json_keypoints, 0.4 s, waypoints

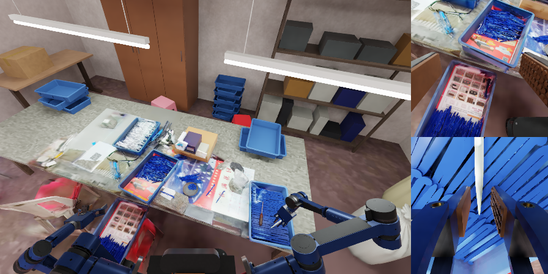R 315 -540 77, -7 12 -99, -87 -49 0, 21. L 315 521 337, 77 -7 -64, -1 -99 11, 75. Camera -105 -18 1298, 71 -3 -71, -1 -100 3
{"right": {"points": [323.2, -554.2, 195.8, 333.0, -530.1, 76.9, 297.0, -550.3, 77.0]}, "left": {"points": [222.4, 530.3, 412.8, 314.4, 474.2, 341.7, 315.0, 568.7, 331.5]}}

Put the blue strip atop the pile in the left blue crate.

{"right": {"points": [324.8, -554.9, 245.6, 332.8, -531.9, 126.7, 300.7, -549.8, 126.7]}, "left": {"points": [222.4, 530.2, 412.7, 314.3, 474.2, 341.5, 314.8, 568.8, 331.3]}}
